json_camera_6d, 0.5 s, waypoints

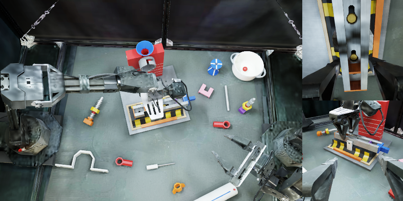R 218 139 782, -77 -57 28, 64 -73 24, 60. L -9 28 921, 0 35 94, 25 91 -34, 40. Camera 943, 0 -36 -93
{"right": {"position": [0.218, 0.139, 0.782], "rotation": [-0.068, -0.369, -0.927, 0.635, -0.732, 0.245], "gripper": 0.060}, "left": {"position": [-0.009, 0.028, 0.921], "rotation": [0.969, -0.233, 0.083, 0.248, 0.907, -0.340], "gripper": 0.040}}

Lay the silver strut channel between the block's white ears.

{"right": {"position": [0.218, 0.139, 0.782], "rotation": [-0.068, -0.370, -0.926, 0.635, -0.732, 0.246], "gripper": 0.060}, "left": {"position": [-0.008, 0.029, 0.921], "rotation": [0.967, -0.245, 0.075, 0.256, 0.905, -0.341], "gripper": 0.000}}
